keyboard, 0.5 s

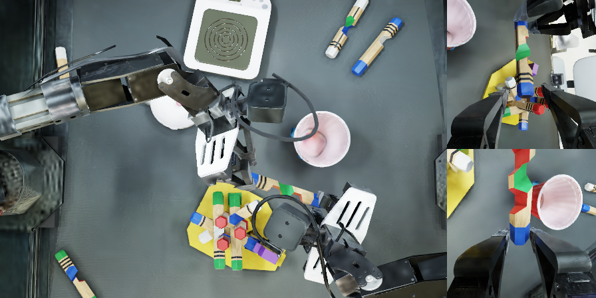R 117 692 -40, -16 89 43, 38 -34 86, 22. L 6 649 8, 52 66 -54, -6 -60 -80, 37. Camera 863, -5 100 7, 100 6 0

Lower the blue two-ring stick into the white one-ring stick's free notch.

R> x22 L> d3 s1
